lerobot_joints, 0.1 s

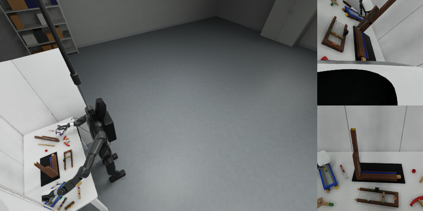R joints 9 -44 20 -26 -19 15 -29, 404 -262 165, 54 80 -27, 67 -21 71, 43, tips -61 121 175, -55 186 167, -41 122 106, -58 127 97, -85 124 93. L joints -56 47 -86 54 53 -10 28, 626 385 50, 47 39 -79, 66 -75 2, 22, tips -6 130 185, -6 173 179, 5 124 115, 24 130 113, 45 130 116. Camera -29 1224 1692, -37 -59 -72, -84 53 0
{"right_j1.pos": 8.7, "right_j2.pos": -44.3, "right_j3.pos": 19.6, "right_j4.pos": -25.8, "right_j5.pos": -19.0, "right_j6.pos": 14.6, "right_j7.pos": -28.9, "right_grip.pos": 45, "right_thumb_x.pos": -61.0, "right_thumb_y.pos": 120.5, "right_thumb_z.pos": 174.7, "right_index_x.pos": -55.1, "right_index_y.pos": 186.5, "right_index_z.pos": 166.8, "right_middle_x.pos": -40.7, "right_middle_y.pos": 121.9, "right_middle_z.pos": 105.7, "right_ring_x.pos": -58.5, "right_ring_y.pos": 127.2, "right_ring_z.pos": 97.2, "right_little_x.pos": -85.2, "right_little_y.pos": 123.8, "right_little_z.pos": 92.6, "left_j1.pos": -56.4, "left_j2.pos": 46.7, "left_j3.pos": -86.2, "left_j4.pos": 53.9, "left_j5.pos": 53.3, "left_j6.pos": -9.9, "left_j7.pos": 28.1, "left_grip.pos": 24, "left_thumb_x.pos": -5.7, "left_thumb_y.pos": 130.4, "left_thumb_z.pos": 184.6, "left_index_x.pos": -5.7, "left_index_y.pos": 173.4, "left_index_z.pos": 179.5, "left_middle_x.pos": 4.7, "left_middle_y.pos": 123.7, "left_middle_z.pos": 114.6, "left_ring_x.pos": 23.5, "left_ring_y.pos": 129.6, "left_ring_z.pos": 112.7, "left_little_x.pos": 44.6, "left_little_y.pos": 130.3, "left_little_z.pos": 116.5}

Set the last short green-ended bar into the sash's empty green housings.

{"right_j1.pos": 8.7, "right_j2.pos": -44.3, "right_j3.pos": 19.6, "right_j4.pos": -25.8, "right_j5.pos": -19.0, "right_j6.pos": 14.6, "right_j7.pos": -28.9, "right_grip.pos": 53, "right_thumb_x.pos": -61.0, "right_thumb_y.pos": 120.7, "right_thumb_z.pos": 174.7, "right_index_x.pos": -55.1, "right_index_y.pos": 186.4, "right_index_z.pos": 166.8, "right_middle_x.pos": -40.7, "right_middle_y.pos": 121.9, "right_middle_z.pos": 105.7, "right_ring_x.pos": -58.5, "right_ring_y.pos": 127.2, "right_ring_z.pos": 97.2, "right_little_x.pos": -85.2, "right_little_y.pos": 123.8, "right_little_z.pos": 92.6, "left_j1.pos": -55.9, "left_j2.pos": 44.7, "left_j3.pos": -86.7, "left_j4.pos": 58.7, "left_j5.pos": 53.8, "left_j6.pos": -11.9, "left_j7.pos": 31.1, "left_grip.pos": 20, "left_thumb_x.pos": -5.7, "left_thumb_y.pos": 130.2, "left_thumb_z.pos": 184.6, "left_index_x.pos": -5.7, "left_index_y.pos": 173.6, "left_index_z.pos": 179.5, "left_middle_x.pos": 4.7, "left_middle_y.pos": 123.7, "left_middle_z.pos": 114.6, "left_ring_x.pos": 23.5, "left_ring_y.pos": 129.6, "left_ring_z.pos": 112.7, "left_little_x.pos": 44.6, "left_little_y.pos": 130.3, "left_little_z.pos": 116.5}
